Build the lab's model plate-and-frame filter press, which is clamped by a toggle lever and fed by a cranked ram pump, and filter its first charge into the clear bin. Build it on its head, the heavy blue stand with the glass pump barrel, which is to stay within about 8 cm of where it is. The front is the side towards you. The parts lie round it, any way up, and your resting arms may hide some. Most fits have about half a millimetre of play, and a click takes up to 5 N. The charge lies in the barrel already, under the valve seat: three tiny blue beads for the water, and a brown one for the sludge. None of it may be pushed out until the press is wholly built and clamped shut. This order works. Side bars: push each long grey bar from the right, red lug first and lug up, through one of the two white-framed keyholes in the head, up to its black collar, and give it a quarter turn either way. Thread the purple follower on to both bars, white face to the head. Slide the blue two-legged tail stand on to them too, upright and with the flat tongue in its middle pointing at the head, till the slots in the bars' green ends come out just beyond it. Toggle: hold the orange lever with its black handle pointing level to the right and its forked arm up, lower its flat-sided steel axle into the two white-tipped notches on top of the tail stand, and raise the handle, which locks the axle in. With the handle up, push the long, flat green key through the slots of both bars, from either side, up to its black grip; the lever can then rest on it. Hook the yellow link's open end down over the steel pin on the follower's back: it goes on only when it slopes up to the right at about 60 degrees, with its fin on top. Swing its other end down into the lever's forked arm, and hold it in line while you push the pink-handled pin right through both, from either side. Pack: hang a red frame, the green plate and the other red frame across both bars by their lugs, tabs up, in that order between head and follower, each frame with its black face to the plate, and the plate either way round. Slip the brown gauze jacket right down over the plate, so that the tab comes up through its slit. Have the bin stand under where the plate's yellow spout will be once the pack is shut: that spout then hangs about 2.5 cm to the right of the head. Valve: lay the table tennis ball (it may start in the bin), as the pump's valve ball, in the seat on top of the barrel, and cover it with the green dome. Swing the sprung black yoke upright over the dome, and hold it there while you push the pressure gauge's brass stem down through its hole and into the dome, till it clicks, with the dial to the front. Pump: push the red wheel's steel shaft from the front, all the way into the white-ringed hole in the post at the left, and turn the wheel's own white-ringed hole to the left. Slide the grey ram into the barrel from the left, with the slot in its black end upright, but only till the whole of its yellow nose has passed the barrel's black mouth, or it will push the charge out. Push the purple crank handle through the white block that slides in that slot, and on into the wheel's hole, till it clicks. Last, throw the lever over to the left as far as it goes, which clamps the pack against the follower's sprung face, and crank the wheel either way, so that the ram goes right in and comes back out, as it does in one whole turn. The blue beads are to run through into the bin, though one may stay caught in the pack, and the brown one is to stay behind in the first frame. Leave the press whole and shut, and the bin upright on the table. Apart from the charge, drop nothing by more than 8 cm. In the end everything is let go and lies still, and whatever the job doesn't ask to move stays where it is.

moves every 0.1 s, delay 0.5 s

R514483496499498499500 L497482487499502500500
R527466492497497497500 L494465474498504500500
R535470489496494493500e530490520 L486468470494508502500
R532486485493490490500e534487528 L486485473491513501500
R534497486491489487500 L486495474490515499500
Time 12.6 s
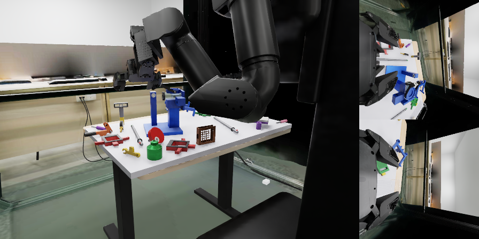C516 R555533567433525570572499569082e651528458 L455534462469557576593502536083e532527373

R533496487491490488500 L486497473489516499500
R532494488492490489500 L485497473489516500500
R531496487492489489500 L486497473489515500500
R531496487492489489500e530473536 L487497473490515499500
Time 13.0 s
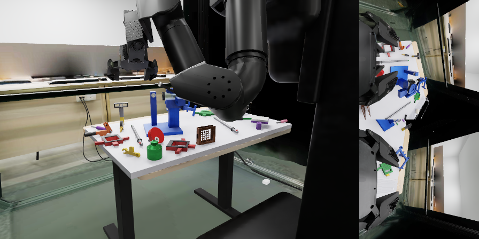C516 R564526562429535562566500575082e657526462 L453525454477561576596503526083e520523366

R531497486491489489500e533466535 L487497474490516499500
R533499489491490488500 L487497474489516499500
R533501487490490488500 L487497474489516499500e477458483
R531501485490489488500 L487497474490516499500e479456484
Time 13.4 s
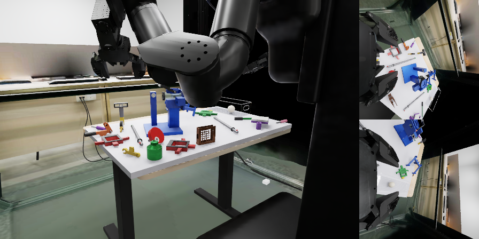C516 R577526553428557540550503587082e668519477 L448523443497573568600504500083e505510355

R531501484490489488500e533444517 L487497472489515499500
R519501491494494493500e524459509 L493499483493509499500
R519502495495496493500 L497500495498503500500
R520502490493494492500 Le500485492
